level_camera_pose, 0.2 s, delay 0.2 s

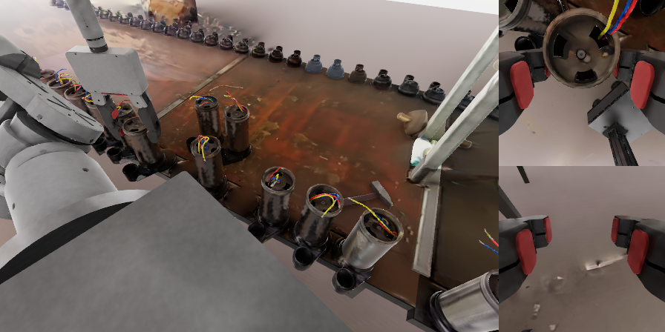R 590 921 -85, 57 66 50, 67 -2 -74, 106. L -390 540 631, 0 100 -1, 99 0 -16, 106. Base. Head 46 48. Camera 698, 0 74 67, 100 0 0
R647730229557566550567498426106 L403635408500600499599500484106 B500500500 E500500

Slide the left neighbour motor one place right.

L403637409500600499599500484106
